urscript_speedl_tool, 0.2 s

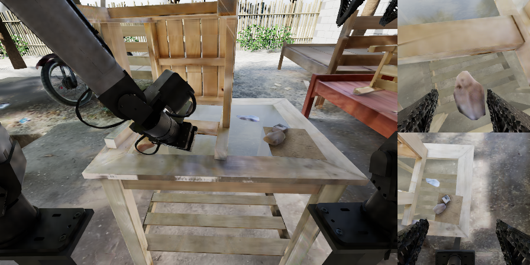R 353 -5 449, -1 89 45, 100 1 0, 94. L -54 289 428, 23 73 65, 94 1 -35, 69. Camera 304, -1 52 85, 100 1 0

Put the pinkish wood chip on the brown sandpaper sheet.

speedl(in_tool([0.000, 0.000, 0.000, 0.00, 0.00, 0.00]), a=5) # right
rq_move(0) # right
speedl(in_tool([0.023, 0.007, -0.009, -0.03, 0.01, -0.01]), a=5) # left
rq_move(79) # left
